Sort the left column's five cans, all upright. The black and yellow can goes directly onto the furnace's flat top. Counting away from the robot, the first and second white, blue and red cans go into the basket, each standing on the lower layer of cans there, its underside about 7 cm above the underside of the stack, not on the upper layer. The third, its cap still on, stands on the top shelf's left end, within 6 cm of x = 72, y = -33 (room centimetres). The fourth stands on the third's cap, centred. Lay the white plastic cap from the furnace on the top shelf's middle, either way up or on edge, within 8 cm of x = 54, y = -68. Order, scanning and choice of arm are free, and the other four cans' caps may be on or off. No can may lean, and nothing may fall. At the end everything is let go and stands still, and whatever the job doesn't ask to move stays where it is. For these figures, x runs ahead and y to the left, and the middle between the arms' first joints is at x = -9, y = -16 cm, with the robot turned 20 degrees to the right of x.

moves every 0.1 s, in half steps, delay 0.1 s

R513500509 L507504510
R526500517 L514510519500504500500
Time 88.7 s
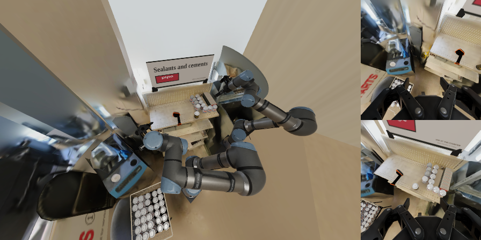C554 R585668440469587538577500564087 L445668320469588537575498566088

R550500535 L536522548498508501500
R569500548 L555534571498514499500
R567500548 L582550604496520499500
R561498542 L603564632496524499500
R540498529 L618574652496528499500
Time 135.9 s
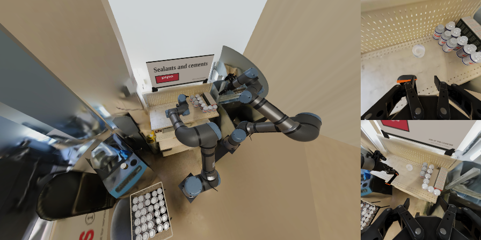C554 R597668448469587538577500563087 L510732462506589545599498489060

L677510667502536501500
L676514666502538501500
L676518664502542501500
L666524652502538501500
L654530641502532501500
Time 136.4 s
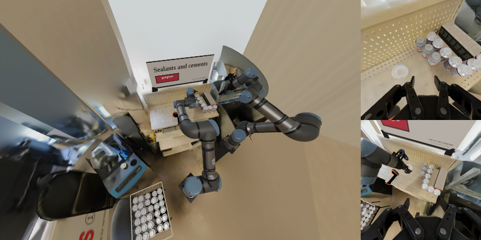C554 R597668448469587538577500563087 L536733487514589544595499470060

L628536618502522501500
L608542599502514501500
L576542569500508500500
L552540547
L529530527
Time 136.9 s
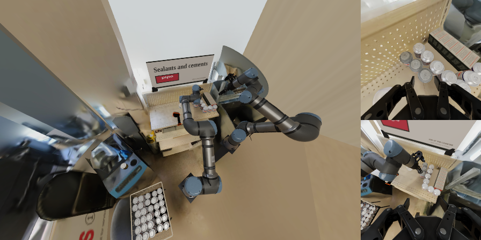C554 R597668448469587538577500563087 L553739503518588543592500461060

L515520514
L507512508
L503508503
L501506502
hold
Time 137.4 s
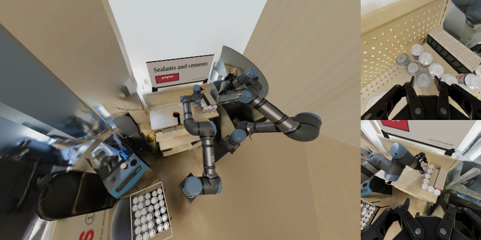C554 R597668448469587538577500563087 L555741504518589543592500461060

hold
hold
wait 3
L500508500
L500518500
L500536500
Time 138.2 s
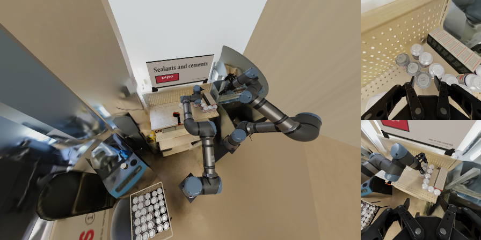C554 R597668448469587538577500563087 L555742505518589543592500461060

L498550501
L498562501
L500566500
L500558500
L500550500
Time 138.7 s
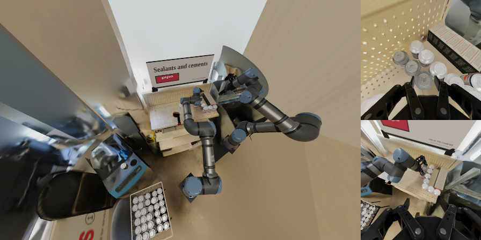C554 R597668448469587538577500563087 L555749505518588543592500461060

L500534500
L500522500
L499512498500500500466
L499506498500500500466
L499504498500500500466
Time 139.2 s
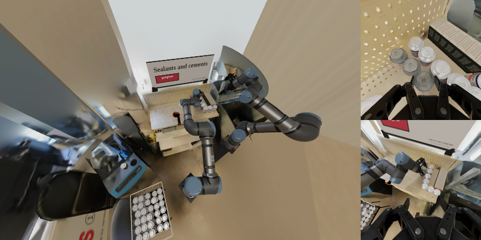C554 R597668448469587538577500563087 L555753505518588543592500461060

hold
L500498500500500500478
L500498500500500500485
L500498500500500500485
L500498500500500500485
L500482500500498500490
L500466500500496500490
L490420488500490500490
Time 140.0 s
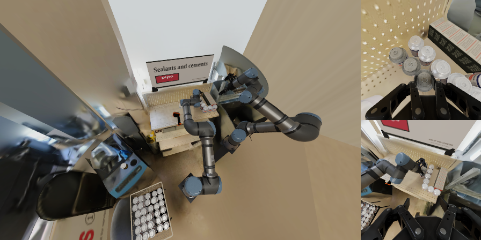C554 R597668448469587538577500563087 L555754504518589542592500461042

L483376480500484500490
L455348441502476499490
L428340401500470500490
L395360361500464500490
L373380332502460501490
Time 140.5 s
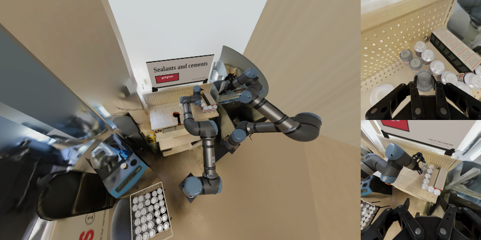C554 R597668448469587538577500563087 L549735497514589544596500471042

L358414309502460501490
L350440297502460501490
L347464288502462499490
L344478284500464500490
L343488282500466500490
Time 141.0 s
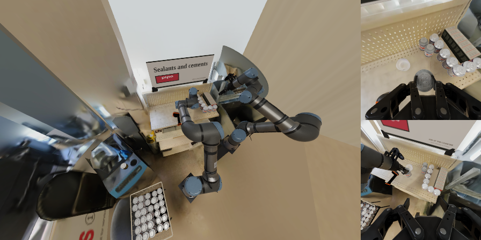C554 R597668448469587538577500563087 L527724468504589546600500491042

L343494282500468500490
L344496284500468500490
L344498284500468500490
L344498284502468499490
L344498284502468499490
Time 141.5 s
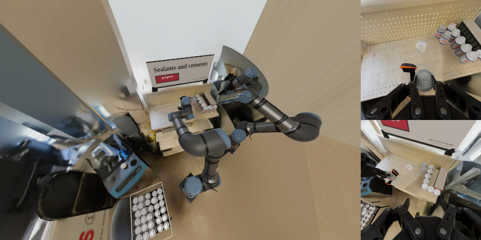C554 R597668448469587538577500563087 L503723435496589546600500508042

L344498284502468501490
L346498284501468502490
L346500284501468502490
L346502286500468500490
L348504285500468500490
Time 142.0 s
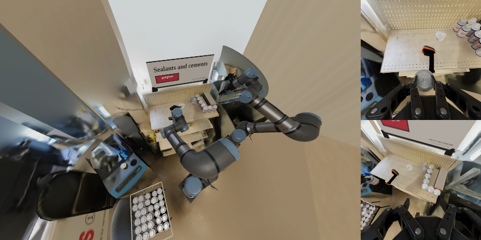C554 R597668448469587538577500563087 L479723402488589545597500525042

L350508283500468500490
L353514281500466500490
L355520279500466500490
L359526278500464500490
L360532277502464499490
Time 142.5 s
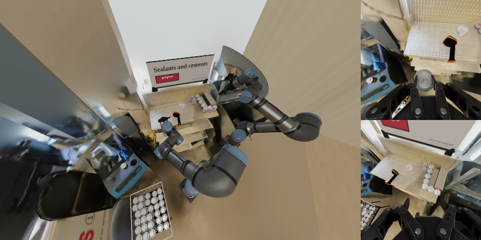C554 R597668448469587538577500563087 L456725370481589542591500541042

L364540276502462499490
L369546277500462500490
L374556275500460500490
L378564274501460502490
L386576273501458502490
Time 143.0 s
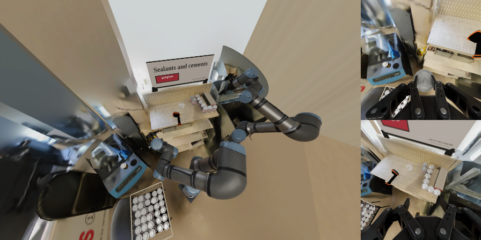C554 R597668448469587538577500563087 L435732336473589537581500559042

L391582274501458502490
L402596275501460502490
L408606275500462500490
L419620278500464500490
L427630282500466500490
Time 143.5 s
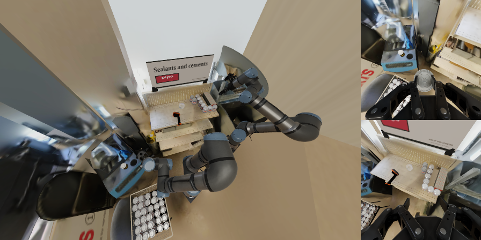C554 R597668448469587538577500563087 L419746302465589531567500574042

L441644286500466500490
L451654291500466500490
L466666299500466500490
L476676305500466500490
L491688314501466502490
